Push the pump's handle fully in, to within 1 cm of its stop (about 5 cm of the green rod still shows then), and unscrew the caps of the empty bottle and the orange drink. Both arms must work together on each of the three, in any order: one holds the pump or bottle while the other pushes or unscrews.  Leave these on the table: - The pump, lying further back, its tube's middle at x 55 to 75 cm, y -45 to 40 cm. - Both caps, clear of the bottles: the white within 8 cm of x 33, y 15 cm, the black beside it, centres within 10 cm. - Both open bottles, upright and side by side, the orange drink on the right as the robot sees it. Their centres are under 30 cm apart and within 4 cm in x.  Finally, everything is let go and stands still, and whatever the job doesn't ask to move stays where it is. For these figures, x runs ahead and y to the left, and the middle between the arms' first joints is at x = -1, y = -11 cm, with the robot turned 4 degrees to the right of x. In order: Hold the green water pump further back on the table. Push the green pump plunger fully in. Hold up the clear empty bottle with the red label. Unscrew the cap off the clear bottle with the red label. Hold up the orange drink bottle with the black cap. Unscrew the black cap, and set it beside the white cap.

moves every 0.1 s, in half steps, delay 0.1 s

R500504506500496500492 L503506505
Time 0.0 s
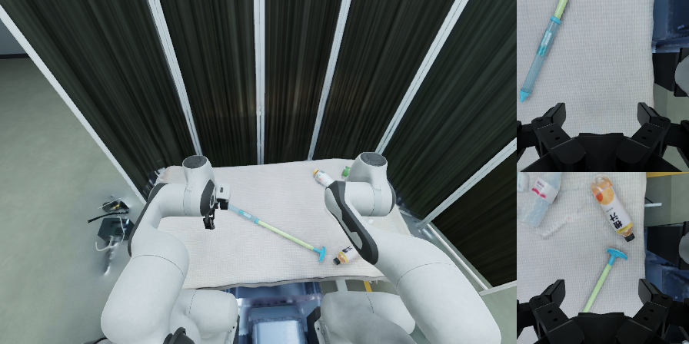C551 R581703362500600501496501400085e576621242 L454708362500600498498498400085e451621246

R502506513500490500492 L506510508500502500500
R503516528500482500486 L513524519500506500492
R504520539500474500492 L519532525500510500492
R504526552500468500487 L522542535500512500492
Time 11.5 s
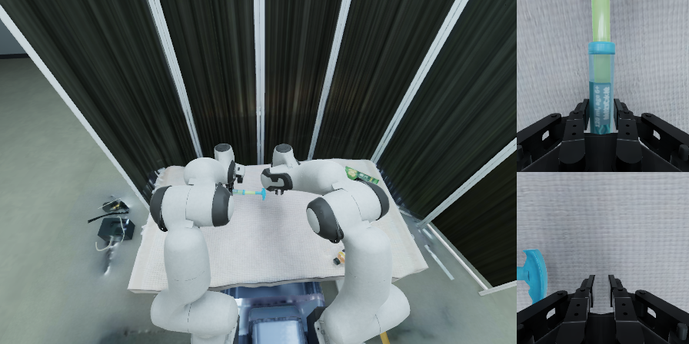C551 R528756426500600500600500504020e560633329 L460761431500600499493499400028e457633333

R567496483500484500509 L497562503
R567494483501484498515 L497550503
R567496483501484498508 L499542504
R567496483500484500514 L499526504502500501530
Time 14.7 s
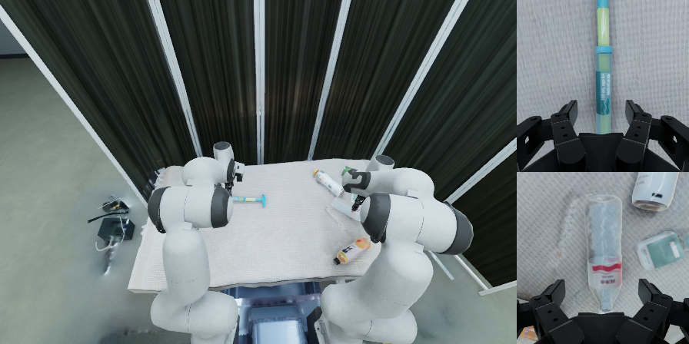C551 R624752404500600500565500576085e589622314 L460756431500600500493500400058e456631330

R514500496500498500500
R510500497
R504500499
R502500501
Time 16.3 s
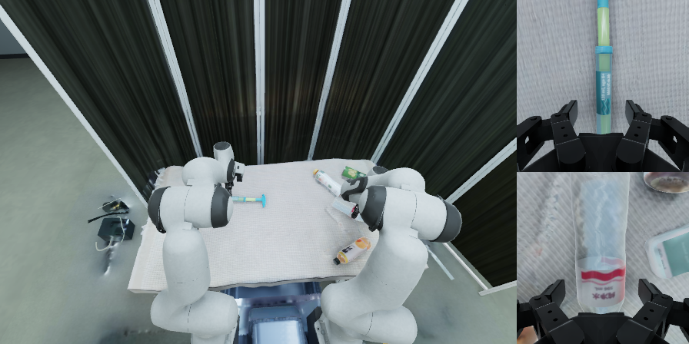C551 R627770403500600499563501578085e594629324 L460756431500600500493500400058e456631330

R499532502502500501460
R499522502502500501460
R499508502500500500460
R500502500500500500460
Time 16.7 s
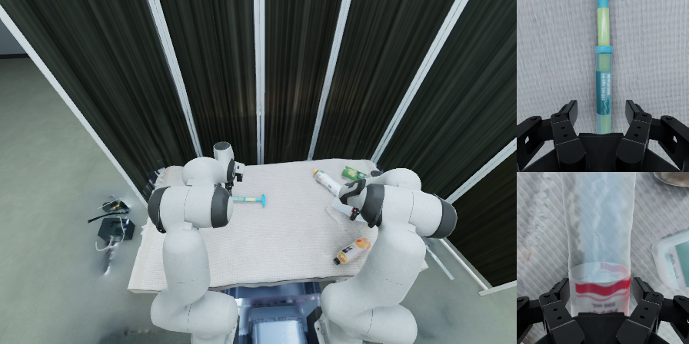C551 R627776403500600500563500578067e595632328 L460756431500600500493500400058e456631330

R499498502500500500460
R498498499500500500460
R498490499500500500460
R498484499500500500460
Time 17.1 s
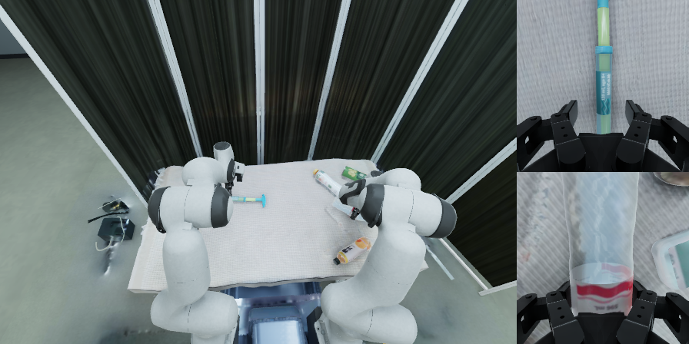C551 R628776403500600500563500578055e595632327 L460756431500600500493500400058e456631330

R489472496495504503460
R481466494492506504490
R463464492486512504490
R451470488483518507490
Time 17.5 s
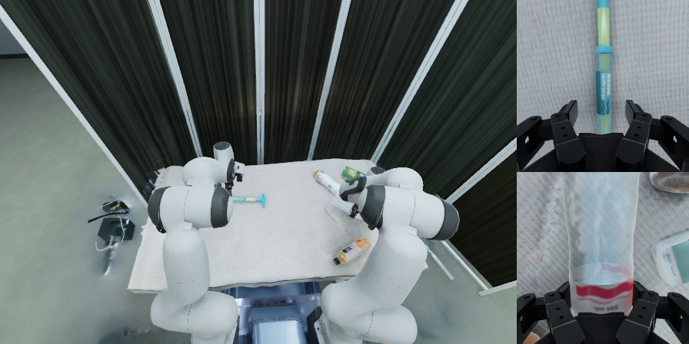C551 R625771403498600496566504575055e594630325 L460756431500600500493500400058e456631330

R440478484476522509490
R437482485476526509490
R434484484475526511490
R431486485475526511490
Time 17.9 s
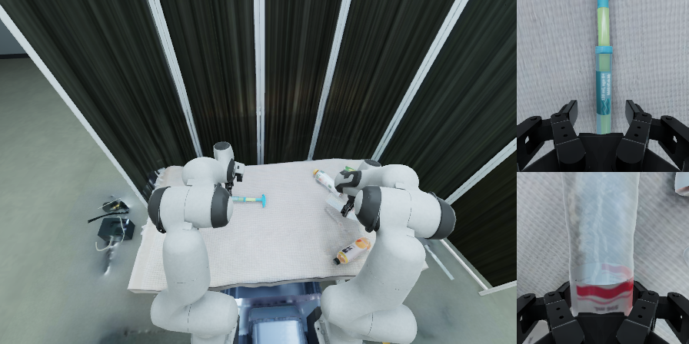C551 R612766399489598481577520561055e590629325 L460756431500600500493500400058e456631330

R436488485475526511490
R434486488476526509490
R431486485475524511490 L501498498
R433484486475524511490 L501496496
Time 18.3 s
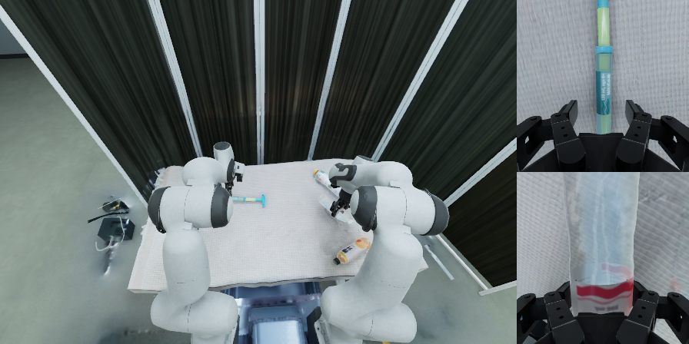C551 R597763396477591466585536540055e589630327 L460756431500600500493500400058e456631330

R435484486475526511490 L506488489500508500500
R435484486475526511490 L508478482500514500500
R431486485473526510490 L513466473500522500500
R432486488473526510490 L515462467500526500500
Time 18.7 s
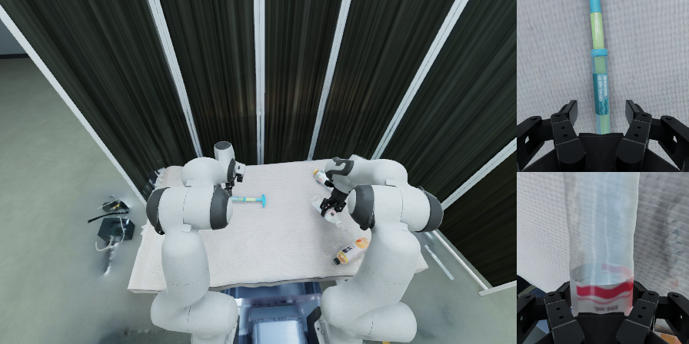C551 R583760392462581456586548515055e588632329 L461753429499600500486500401058e456629328

R433486486475524511490 L517460463499528497500
R435484486476524509490 L517460462499530497500
R433484486476526509490 L515458463500530500500
R433484486475526511490 L517458462500530500500
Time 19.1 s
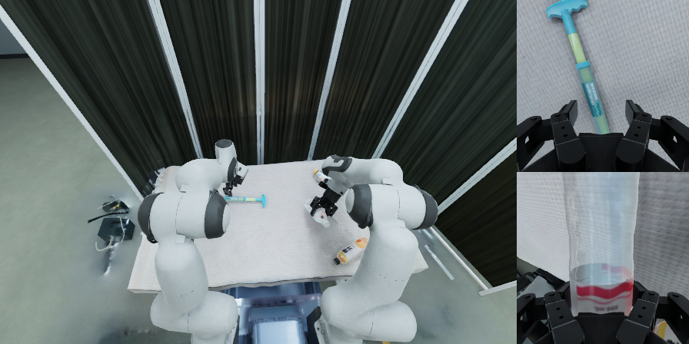C551 R570758389449571451584554492055e588634331 L464746423500600499467499406058e456624321

R433486486475526511490 L519460462500530500500
R434486484475526511490 L517460463501528498500
R431484485475526511490 L517460463501528498495
R434484484475526511490 L517458462500530500495
